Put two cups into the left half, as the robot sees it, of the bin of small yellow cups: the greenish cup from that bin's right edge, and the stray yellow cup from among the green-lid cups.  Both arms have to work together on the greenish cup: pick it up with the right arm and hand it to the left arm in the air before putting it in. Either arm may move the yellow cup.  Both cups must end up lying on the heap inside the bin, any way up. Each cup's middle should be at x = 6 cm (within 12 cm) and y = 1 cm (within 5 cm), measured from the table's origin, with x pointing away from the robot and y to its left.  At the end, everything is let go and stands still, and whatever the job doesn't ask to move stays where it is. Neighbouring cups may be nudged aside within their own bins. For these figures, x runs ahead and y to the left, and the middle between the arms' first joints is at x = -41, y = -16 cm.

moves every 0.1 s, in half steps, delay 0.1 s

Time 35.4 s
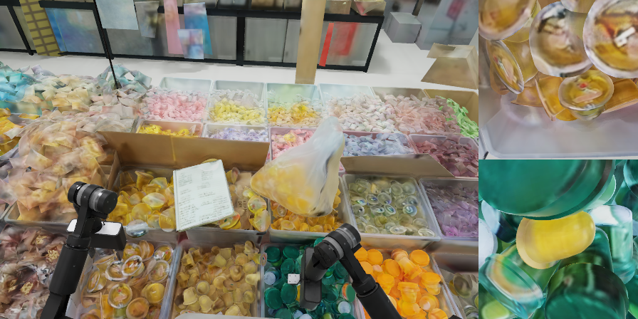C542 R556735367501598518514482597080e616703307 L406723385498600500600502494080e400704319

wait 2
R502510501500500500495
R501518503500500500495
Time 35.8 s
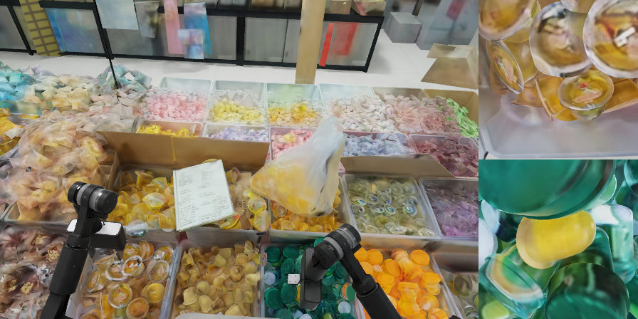C542 R556735367501598518514482597079e616703307 L406723385498600500600502494080e400704319

R502522501500500500493
R502522501500500500494
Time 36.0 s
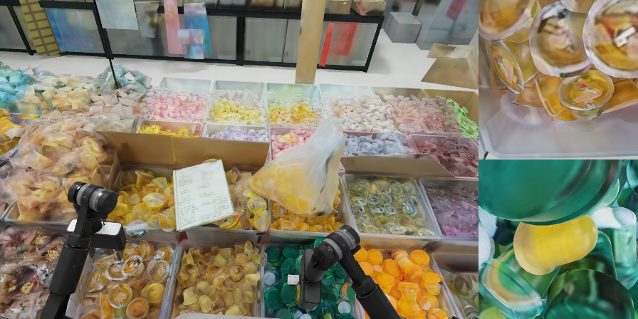C542 R556737367501598518514482597075e616704306 L406723385498600500600502494080e400704319

R502522501500500500495e516496503
R501522503e517494505
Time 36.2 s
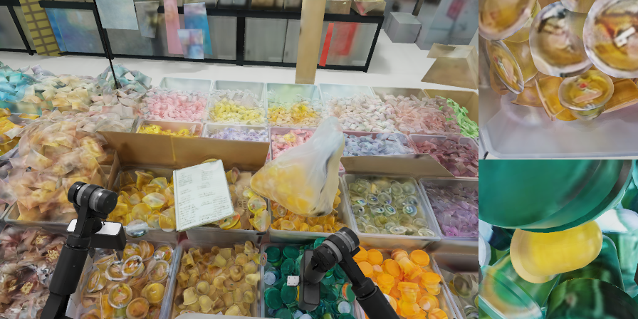C542 R556740367501598518514482597072e617704306 L406723385498600500600502494080e400704319

R505520504
R503520503
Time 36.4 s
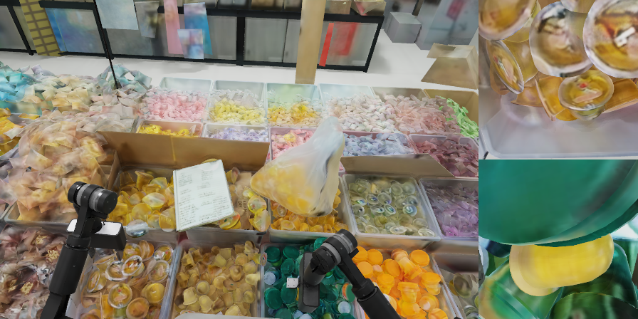C542 R556742368501598518513482598070e619704306 L406723385498600500600502494080e400704319

R501522503
R501522503
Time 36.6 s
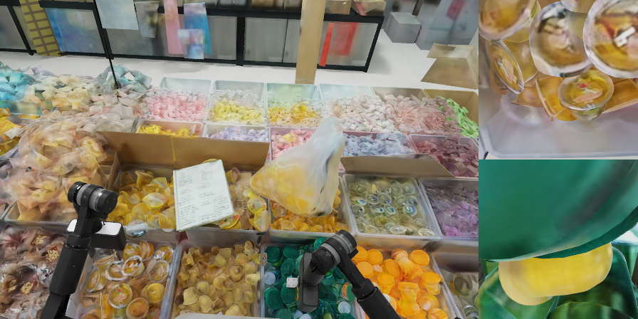C542 R557744369501598518514482597070e619704306 L406723385498600500600502494080e400704319

R502516501
R502510501e510494507
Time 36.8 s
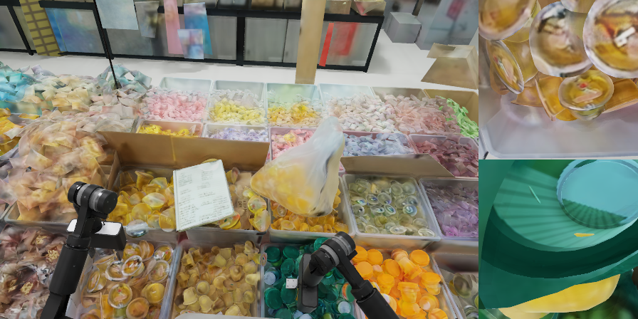C542 R557746369501598518514482597070e619704305 L406723385498600500600502494080e400704319

R500504500498500499494e509494508
R504500500499500497494
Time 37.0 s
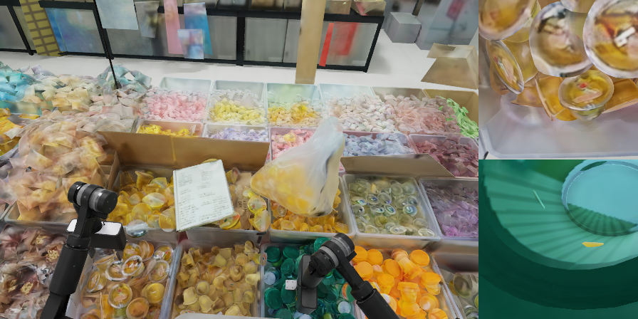C542 R556747369500598518513482598069e620704305 L406723385498600500600502494080e400704319

R500500500500500500487
R500500500500500500487
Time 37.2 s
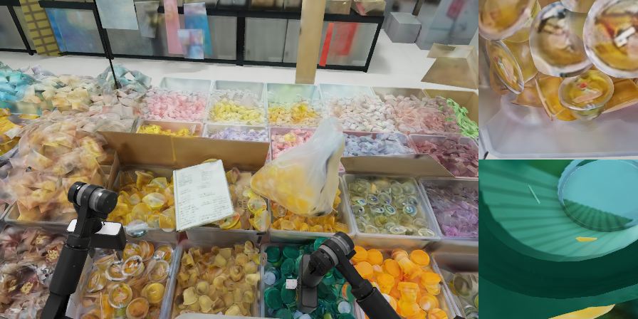C542 R557747369501598518513482598063e620703306 L406723385498600500600502494080e400704319

R500500500500500500487
R500500500500500500487
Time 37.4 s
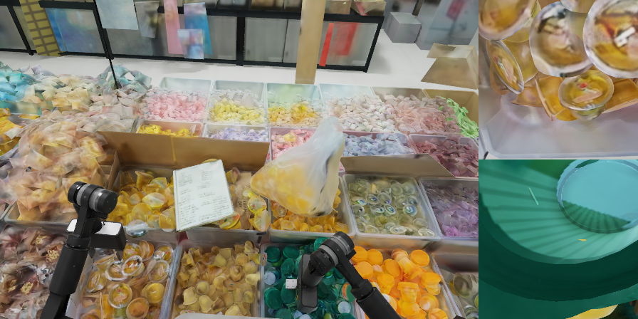C542 R557747369501598518513482598054e620703306 L406723385498600500600502494080e400704319

R500500500500500500487
R500500500500500500494
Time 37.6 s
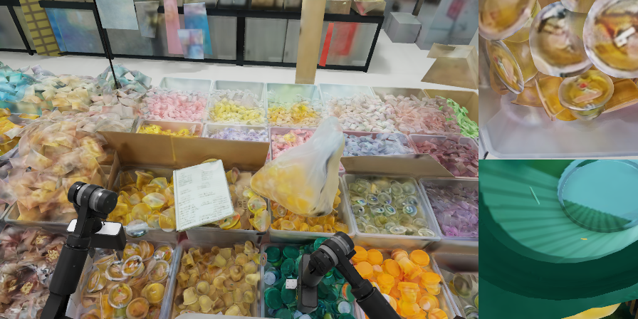C542 R557747369501598518513482598053e620703306 L406723385498600500600502494080e400704319

R500500500500500500494
R500482496500500500494
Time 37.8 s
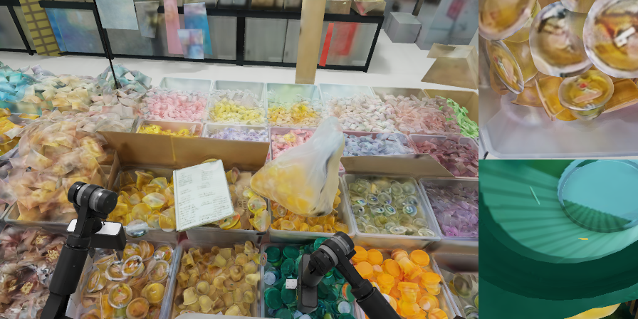C542 R557747369501598518513482598053e620703306 L406723385498600500600502494080e400704319

R500462494500500500504
R500454496
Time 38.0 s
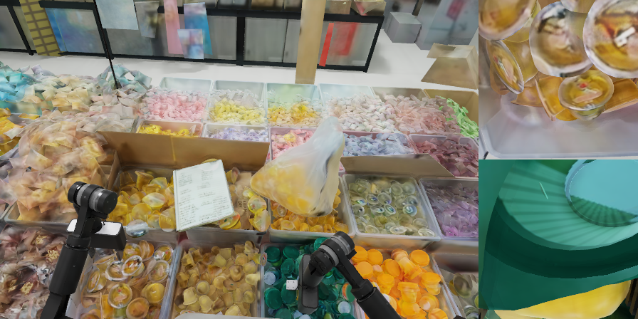C542 R557745368502599517513483598053e620703306 L406723385498600500600502494080e400704319

R499452497
R498440499
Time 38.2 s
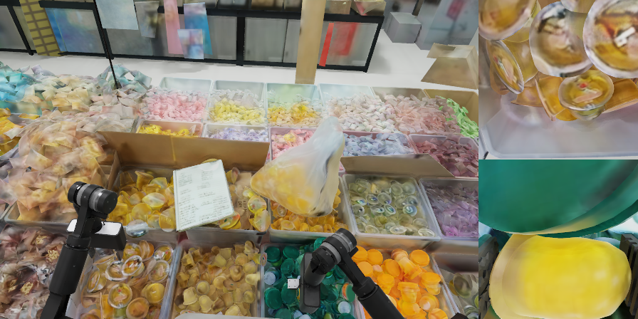C542 R557740367502599517512483598053e620702308 L406723385498600500600502494080e400704319

R497428501e503472540
R488426508e495466548
